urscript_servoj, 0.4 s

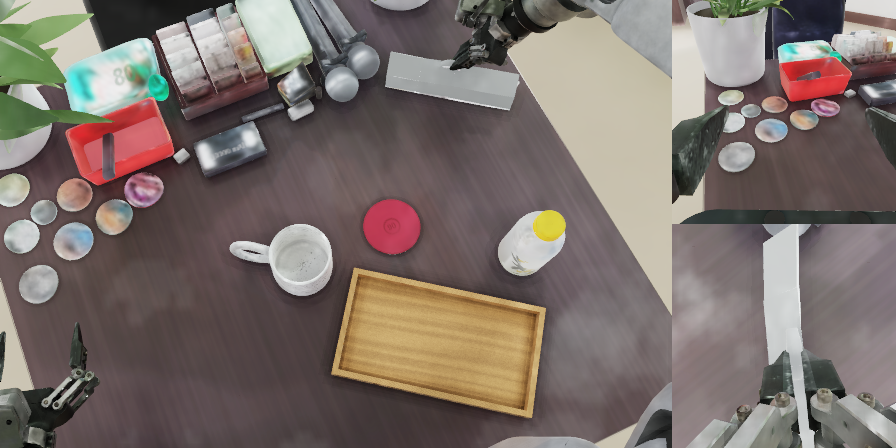R joints -138 -31 91 69 53 -26 -54, 598 -342 73, 23 37 -90, 85 -53 0, 9. L joints 97 -60 -70 -134 -41 32 24, 419 330 189, 92 -27 -28, -28 -96 2, 88. Camera 164 50 1024, 27 -12 -96, -40 -92 0
servoj([-2.4170, -0.5419, 1.5873, 1.2060, 0.9321, -0.4604, -0.9388]) # right
rq_move(228) # right
servoj([1.6951, -1.0446, -1.2181, -2.3326, -0.7103, 0.5642, 0.4179]) # left
rq_move(0) # left

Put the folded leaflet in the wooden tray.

servoj([-2.3971, -0.5204, 1.5905, 1.2577, 0.9332, -0.4959, -0.9286]) # right
rq_move(255) # right
